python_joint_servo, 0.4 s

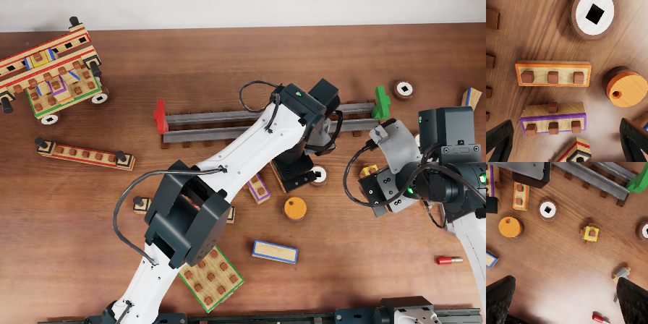R joints 2 67 66 -68 -5 -24, 248 -224 223, 35 11 -93, 45 -89 6, 89. L joints -44 133 117 -76 -1 22, 321 -56 94, -2 3 -100, -91 -41 1, 93. Camera 31 29 898, 35 0 -94, -3 -100 -1
right.servo_j([0.035, 1.162, 1.149, -1.186, -0.090, -0.426])
right.gripper.move(0.089)
left.servo_j([-0.768, 2.314, 2.036, -1.329, -0.013, 0.383])
left.gripper.move(0.093)

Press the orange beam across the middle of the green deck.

right.servo_j([0.035, 1.162, 1.149, -1.186, -0.086, -0.424])
left.servo_j([-0.749, 2.352, 2.020, -1.237, -0.011, 0.441])
left.gripper.move(0.094)
